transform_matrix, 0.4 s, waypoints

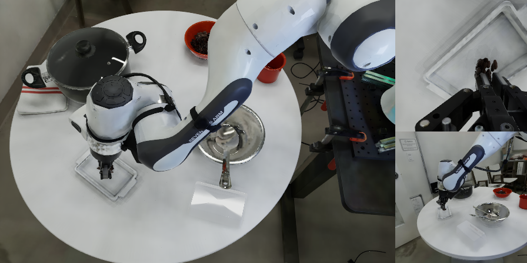R 803 203 59, 28 8 -96, -23 97 1, 12. Camera 539 467 814, 3 -46 -89, -100 -7 1
matrix: -0.932 -0.229 0.280 0.803 -0.215 0.973 0.078 0.203 -0.291 0.013 -0.957 0.059; gripper: 0.012

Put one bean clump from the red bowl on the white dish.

matrix: -0.929 -0.236 0.284 0.806 -0.225 0.972 0.072 0.200 -0.293 0.003 -0.956 0.053; gripper: 0.000
